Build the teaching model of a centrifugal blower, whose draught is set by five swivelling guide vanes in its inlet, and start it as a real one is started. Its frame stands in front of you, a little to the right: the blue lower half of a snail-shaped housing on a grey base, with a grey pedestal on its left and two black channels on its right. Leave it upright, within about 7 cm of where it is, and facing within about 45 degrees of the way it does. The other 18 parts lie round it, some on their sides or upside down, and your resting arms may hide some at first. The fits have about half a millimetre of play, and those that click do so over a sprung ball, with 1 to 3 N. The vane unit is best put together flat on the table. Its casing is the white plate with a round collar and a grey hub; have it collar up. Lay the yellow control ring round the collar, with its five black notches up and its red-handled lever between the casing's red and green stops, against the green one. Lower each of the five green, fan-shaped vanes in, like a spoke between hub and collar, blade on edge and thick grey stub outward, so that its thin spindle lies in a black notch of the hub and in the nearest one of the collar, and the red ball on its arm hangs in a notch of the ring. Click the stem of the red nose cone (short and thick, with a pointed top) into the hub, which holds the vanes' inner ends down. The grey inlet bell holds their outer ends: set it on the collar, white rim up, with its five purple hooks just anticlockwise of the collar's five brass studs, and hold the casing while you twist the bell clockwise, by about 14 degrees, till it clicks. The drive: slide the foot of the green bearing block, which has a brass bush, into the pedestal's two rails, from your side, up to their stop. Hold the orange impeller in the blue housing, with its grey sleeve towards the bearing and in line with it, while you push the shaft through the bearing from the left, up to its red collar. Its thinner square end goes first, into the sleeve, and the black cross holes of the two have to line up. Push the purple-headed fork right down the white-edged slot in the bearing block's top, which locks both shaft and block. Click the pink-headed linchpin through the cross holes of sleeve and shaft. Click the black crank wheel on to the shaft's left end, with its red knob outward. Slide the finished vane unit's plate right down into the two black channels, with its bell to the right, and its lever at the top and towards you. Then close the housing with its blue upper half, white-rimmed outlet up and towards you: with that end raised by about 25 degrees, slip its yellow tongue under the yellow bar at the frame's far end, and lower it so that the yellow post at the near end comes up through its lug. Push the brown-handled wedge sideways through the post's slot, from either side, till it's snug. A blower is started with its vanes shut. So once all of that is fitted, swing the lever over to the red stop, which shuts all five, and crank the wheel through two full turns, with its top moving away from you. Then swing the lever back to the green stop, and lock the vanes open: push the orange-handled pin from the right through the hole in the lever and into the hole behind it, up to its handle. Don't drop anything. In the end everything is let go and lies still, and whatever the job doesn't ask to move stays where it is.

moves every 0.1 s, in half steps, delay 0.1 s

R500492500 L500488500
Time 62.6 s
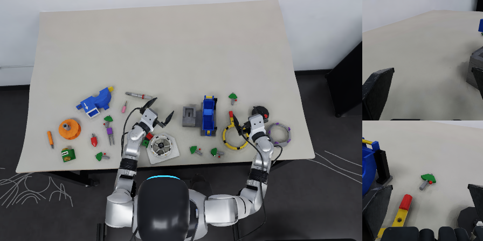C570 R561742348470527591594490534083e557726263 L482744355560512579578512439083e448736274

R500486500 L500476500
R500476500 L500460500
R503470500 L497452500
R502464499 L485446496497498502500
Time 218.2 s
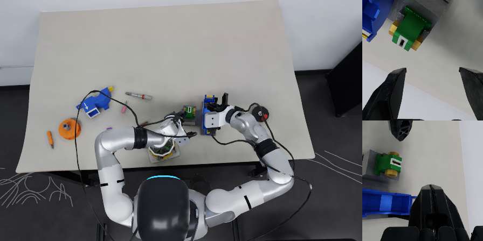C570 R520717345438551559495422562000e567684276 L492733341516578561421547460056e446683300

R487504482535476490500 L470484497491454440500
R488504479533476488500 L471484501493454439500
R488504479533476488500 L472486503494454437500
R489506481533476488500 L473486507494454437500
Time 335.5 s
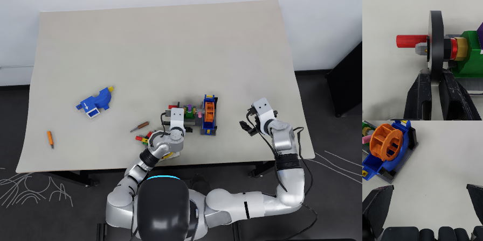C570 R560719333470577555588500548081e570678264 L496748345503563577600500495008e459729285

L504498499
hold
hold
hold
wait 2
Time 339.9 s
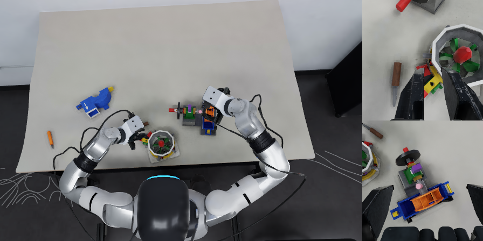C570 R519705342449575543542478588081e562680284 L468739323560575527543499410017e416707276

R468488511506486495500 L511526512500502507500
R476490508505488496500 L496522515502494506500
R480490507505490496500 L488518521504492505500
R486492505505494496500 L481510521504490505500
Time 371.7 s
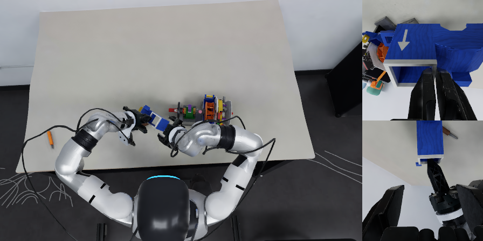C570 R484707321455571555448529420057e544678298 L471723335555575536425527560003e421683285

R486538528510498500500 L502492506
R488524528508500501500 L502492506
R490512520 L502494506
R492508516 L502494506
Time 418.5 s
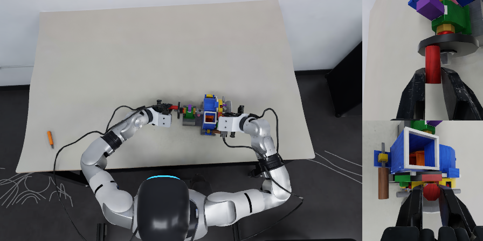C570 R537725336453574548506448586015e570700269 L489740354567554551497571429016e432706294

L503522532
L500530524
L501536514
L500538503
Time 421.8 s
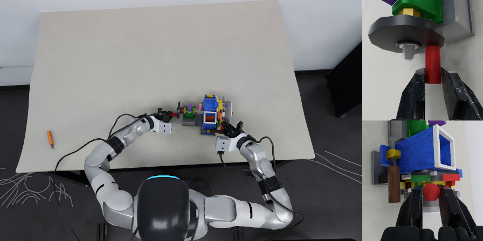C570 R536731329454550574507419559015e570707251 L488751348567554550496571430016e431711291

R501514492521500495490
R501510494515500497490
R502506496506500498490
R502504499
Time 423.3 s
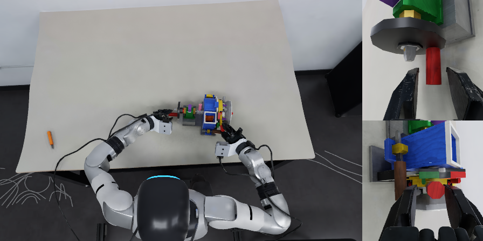C570 R537733328456545577506415553029e570708249 L489751348567554551496571430029e431711291

hold
hold
R502496496 L491494494
R505494494 L483486487
R507490490 L475478479
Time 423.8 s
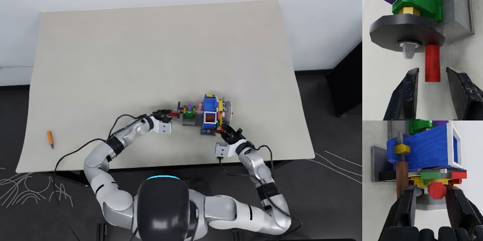C570 R537733327456546577505415553029e570707247 L486750347566554551496571430029e428710289

R506488488 L471472474
R508486484 L451474469499488491500
R508482484 L437478467498478484500
R507480483 L417486467498462474500
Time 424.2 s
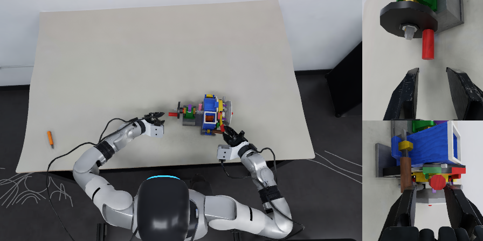C570 R539732324456546577504416553029e570706244 L474748341563553557507569428029e420707281

R506480481 L404488470499454468500
R502480482502498503500 L395490470498446467500
R499478481502496506500 L390486474500444466500
R492478479501494509500 L387488473500444466500
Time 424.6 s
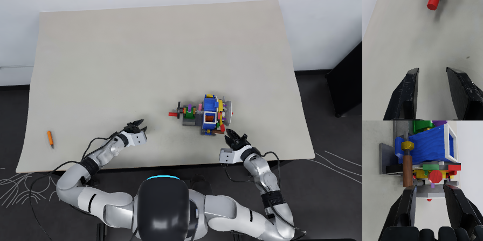C570 R540729321455546577504415553029e570704241 L457749335551546573538564433029e413704269

R488476477501492509500 L390490474501444464500
R481476477500490510500 L387492473500444466500
R475474479498490511500 L382494474500442466500
R468474479497488512500 L377496473498440467500
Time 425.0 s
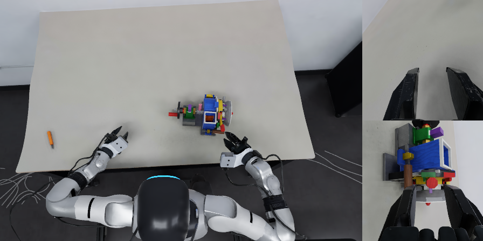C570 R537726317449544574505416554029e569703239 L437749329531539587570553451029e410699260

R463474480496486515500 L371496472498440467500
R460478482496484515500 L369500469497440468500
R458480486495482516500 L367502466498440470500
R455482493493480515500 L365506464496440471500
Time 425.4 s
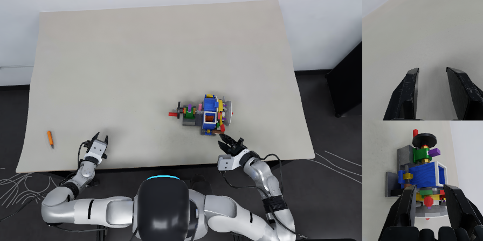C570 R531722315439541568506417555029e570702240 L417749324507537593591535480029e409696256

R453486497492480516500 L364506462493440470500
R455492503491480514500 L362508459493440470500
R456498507491482514500 L361508458493438470500e500492483
R459502512489482513500 L364510455492438471500
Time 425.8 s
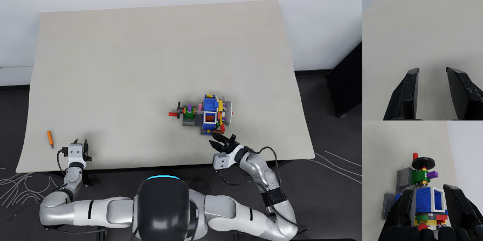C570 R521718316427538557503418558029e571702247 L392751317478543588597514518029e409695254

R462506515487482512500 L364502462496440474500
R467510519487484509500 L388504475496452478500
R471514518487488509500 L402512477495460484500
R480516517490492507500 L433518486495474489500
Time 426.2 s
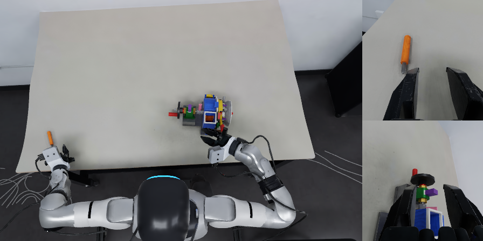C570 R515718319420536548501421561029e571704255 L376752314462548579590500544029e409696253

R486516518492494506500 L449520490494484495500
R492514516492496503500 L465518493494492502500e501530492
R494510512495496504500 L474516494495496504500e503530488
R497506507 L482504496496498505500
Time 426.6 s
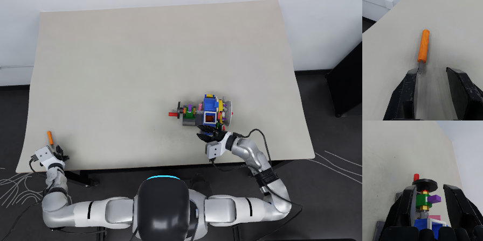C570 R513720322418536545500423563029e570706259 L373757314460551576588497548029e409700253

L482492498497500507500
L487494492496500505500
L487496489496500505500
L490500490496500505500
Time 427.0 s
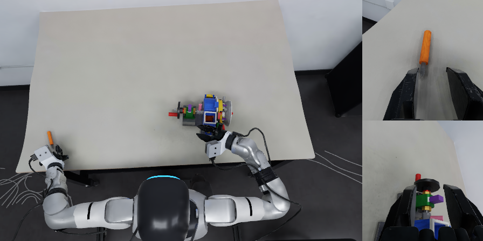C570 R513721322418536544500423564029e570707260 L371756315459550576587497548029e410702253

L491498491496500505500
L491496494496500505500
L494500495
L496500495
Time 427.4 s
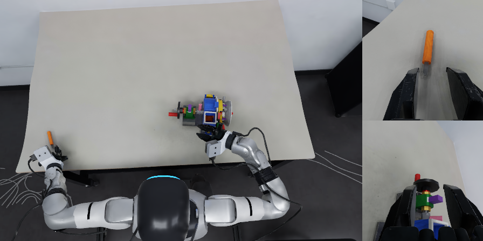C570 R513721322418536544501423564029e570707260 L370755314459550576588499548029e410702252

L498502497
hold
hold
hold
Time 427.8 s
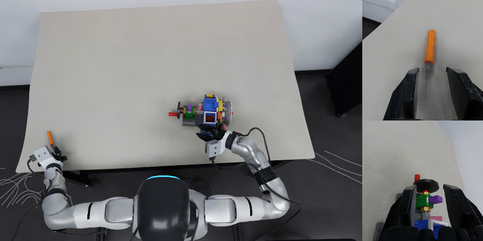C570 R513721322418536544501423564029e570707260 L370755314458550576588500548029e410703253

hold
L496506508
L490512517
L487518519
L485520516
L487516507
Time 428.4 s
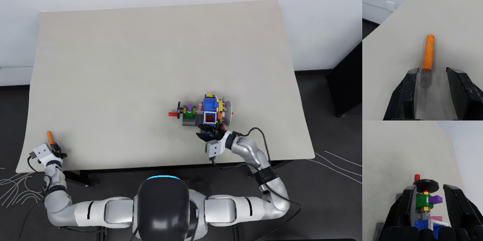C570 R513721322418536544501423564029e570707260 L369757318458549576588499548029e411706255

L489518505e509528509
L490514507498498501500e509526509
L489508513
L490498510
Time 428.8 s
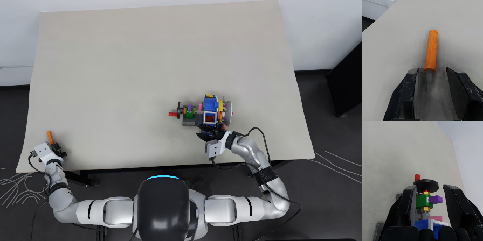C570 R513721322418536544501423564029e570707260 L367760320458550575587500549029e412710258

L493504507
L494508509
L494510512
L495516506
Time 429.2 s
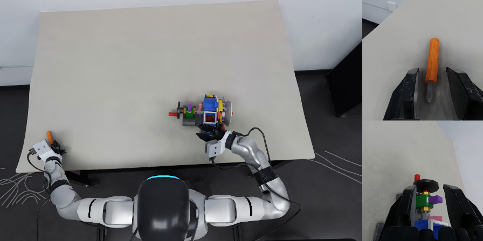C570 R513721322418536544501423564029e570707260 L366760322457549576587500549029e413712261

L498512501
L499506498
L503504500
L504502502
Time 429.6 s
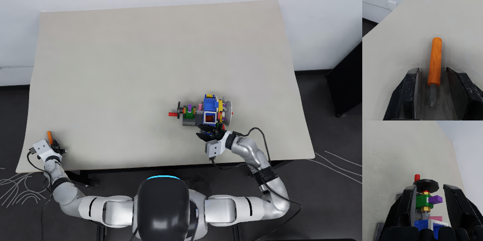C570 R513721322418536544501423564029e570707260 L365761322457550575587500549029e414714263

L504502502
L505502504
hold
hold
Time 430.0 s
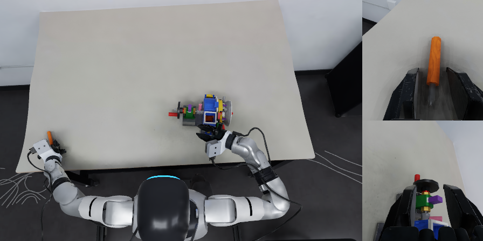C570 R513721322418536544501423564029e570707260 L365761322457550576587500549029e414714263

hold
hold
L500500500499500498470
L500500500499500498470
L500500500500500500484
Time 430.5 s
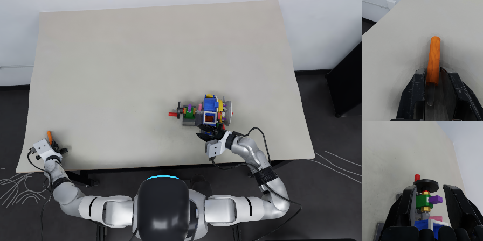C570 R513721322418536544501423564029e570707260 L365761323458550575587500549011e414714263

L500500500500500500489
L500500500500500500489
L500500500500500500489
R497500500 L500486500
R493498500500496500500 L500474500
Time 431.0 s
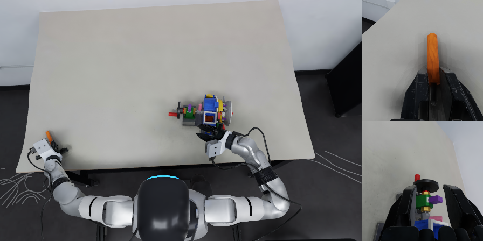C570 R513721322418536544501423564029e570707261 L365761323458550575588501548011e413712262

R487498499500494500500 L517464503499504496490
R486498501498492501500 L527452507501508494490
R484500499497492502500 L564450510497522490490
R483498500498492504500 L601460513493532483490
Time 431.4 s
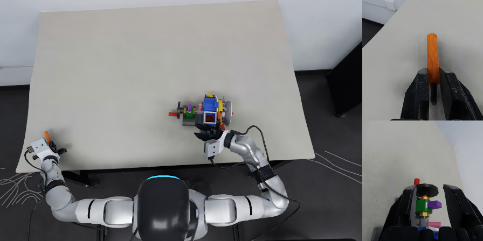C570 R510720322416535541499423564029e569708263 L369754321463554575590502543011e411704257

R483500500497492502500 L624456519492542481490
R486502501498494501500 L643466520491546477490
R488502501 L642462518489548478490e505434496
R490504503498496501500 L644460519489548478490e509434509
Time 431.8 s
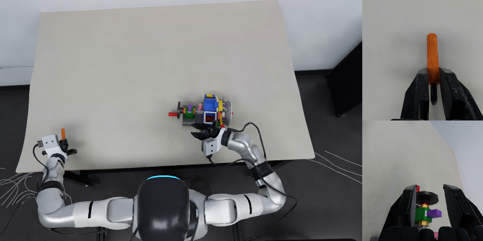C570 R507719322413534537497423564029e568709265 L392749321492566575599494516011e410689255

R490504503 L644462514488548477490
R490504503 L642450523492548479490
R490504503500498500500 L640464510486546478490
R488502504500496500500 L640468505485546479490
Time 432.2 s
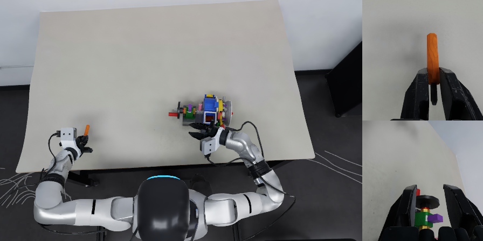C570 R506719323412533535497424565029e567710267 L413742323517570569598484492011e411683257

R488504504 L638464504486548481490
R490506503500496497500 L638458506487552482490
R490504503 L633462503483552487490
R490504503 L623488483473550493490
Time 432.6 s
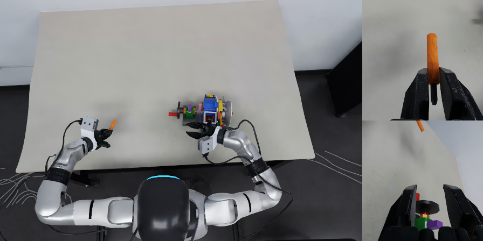C570 R503719323411532533496424564029e566711269 L439732327547567557588470463011e410690260

R491506504 L618494479471548491490
R490506503 L619488483475546489490
R491504504 L618486486475546489490
R491504504 L619478490479546488490
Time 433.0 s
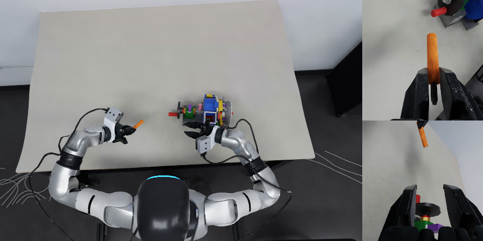C570 R502720324411533533495424565029e565712270 L464728325567569526568456441011e416698277

R491502504 L607482491480542490490
R492502503 L601478496485538489490
R494502502 L582482497486530491490
R494502502 L572482497489528491490
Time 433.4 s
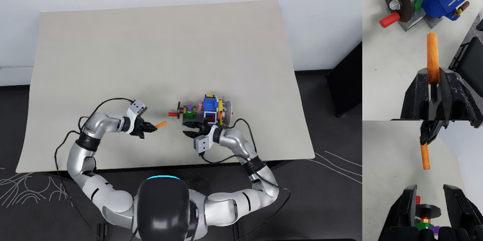C570 R501721324412533533495424565029e565712270 L479725324575566506552446434011e424698289

R494500502 L552484500493520493490
R495500504 L544484500496516495490
L527488500499510496490e514480512
L517488500502506496490e506482505
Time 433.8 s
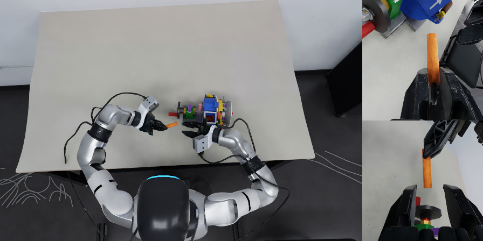C570 R500721324411533532495424565029e565713271 L486724325576565496545443432011e430697294

L510490497502504496490
L515486497504504495490
L512484499504504495490
L512484499504504495490
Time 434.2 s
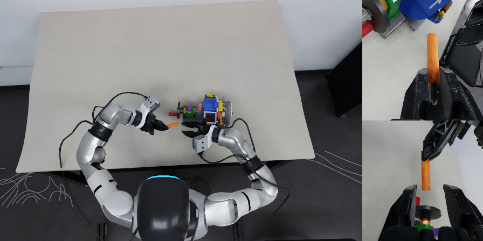C570 R500721325412533533495424565029e565713271 L486725325576565496545442432011e430695294

L509486499503504498490
L507492500
L504496499
hold
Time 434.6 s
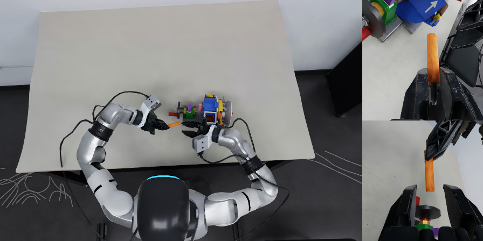C570 R500721325412533533495424564029e564713271 L487723325577564496544443431011e430695295

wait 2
R488504504501498502500
R474508509
R479508508
R483510507499498498500
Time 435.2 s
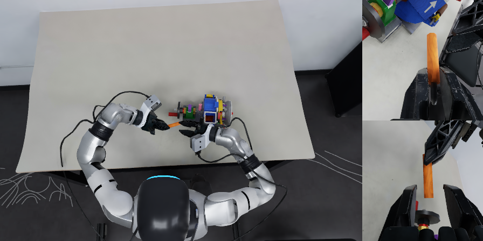C570 R496721326411532532495423564029e563714273 L487723325577564495543442431011e430695295

R483510507
R481510508
R489510505
R491508504
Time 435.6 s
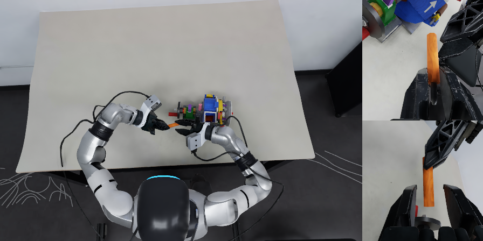C570 R493723327411532531494423564029e561716276 L487723325577564495544443431011e430695295

R489506505502498499500
R485506506
R485508506
R485506503
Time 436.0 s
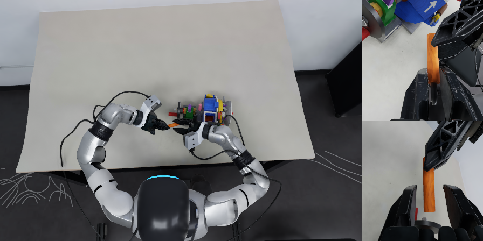C570 R491723328410532531494423563029e559716277 L487723325577564495544443431011e430695295

R492504503
hold
hold
hold
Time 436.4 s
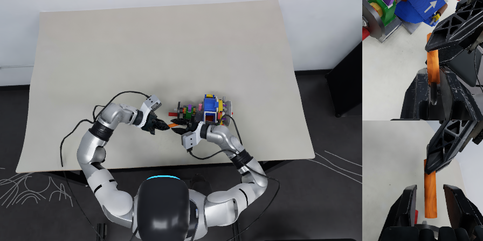C570 R490724328411533531493423563029e559717278 L487723325577564495544443431011e430695295

hold
R500500500500498500470
R500500500500498500470
R499500498500498500484
R499500498500500500489
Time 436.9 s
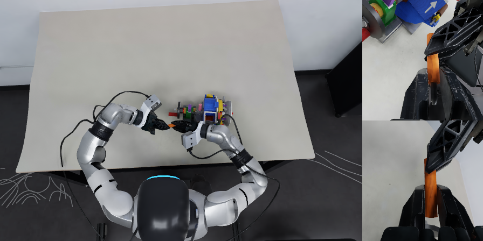C570 R490724328411533530493423563011e559717278 L487723325577564496544443431011e430695295

R499500498500500500489
R499498498500500500489
L500500500499500498514
L500500500499500498513
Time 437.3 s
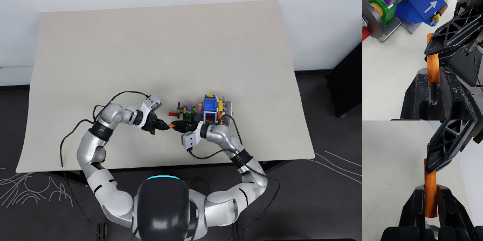C570 R490724328411533530493423563011e559717278 L487723325577564495543443431013e430695295

L500500500500500500510
hold
hold
hold
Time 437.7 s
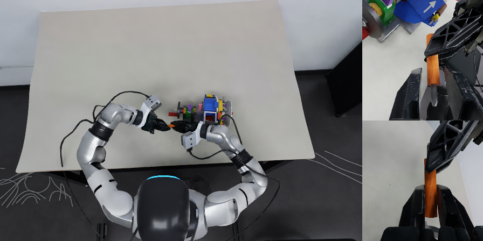C570 R490724328411533530493423563011e559717278 L487723325577564495543442431023e430694295

L491492501
L480484502
L465474503
L455470503
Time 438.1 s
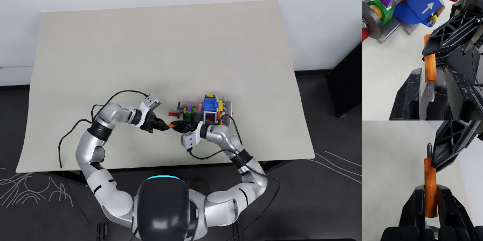C570 R490724328411533530493423563011e559717278 L484719325578563495542442430023e429692294

L452466502
L451466501
R524492502 L454466501500498500500
R547486503499504498490 L457468502
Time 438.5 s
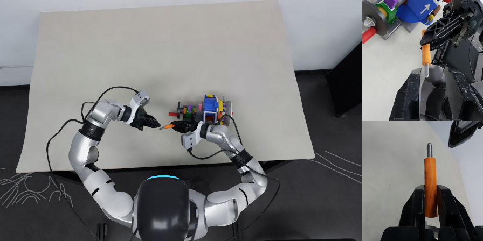C570 R492723328411533531493423563011e561715276 L476712325578563495542443430023e427686292

R577480504498508497490 L466474500
R592476505496510495490 L471476501500500500500
R608474506495512494490 L481488501
R616474507495514494490 L488496504
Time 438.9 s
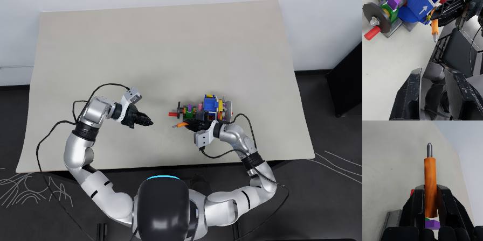C570 R507721329414537535494425566011e565710272 L473708325578562495541443429023e426683290

R625480509495516494490 L494502502e498488494
R626484510497518492490 L494502502e497488492
R627498509496520491490
R629506511496522491490 L497504500
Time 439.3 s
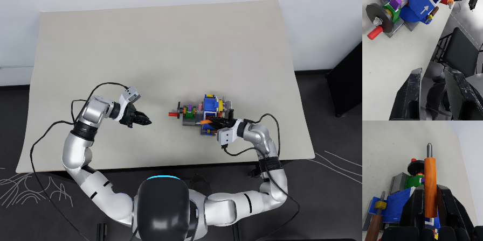C570 R531719331421544543497428569011e569705267 L472708325578563495542443429023e425682290

R626524510493524487490
R626538507492526486490
R610560505491526484490
R592574505491526484490
